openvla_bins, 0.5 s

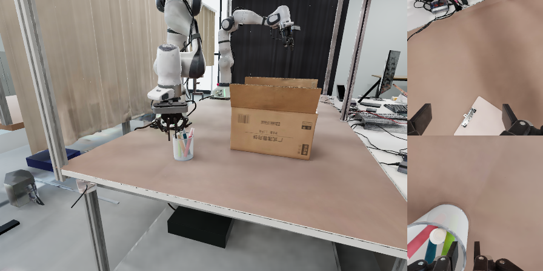R -129 7 954, -2 90 43, -99 4 -13, 24. L 709 -701 1908, 19 98 11, -69 21 -69, 88. Camera 413, 1 -95 -33

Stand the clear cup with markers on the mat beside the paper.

128 128 128 128 127 128 0 128 128 128 128 128 128 254
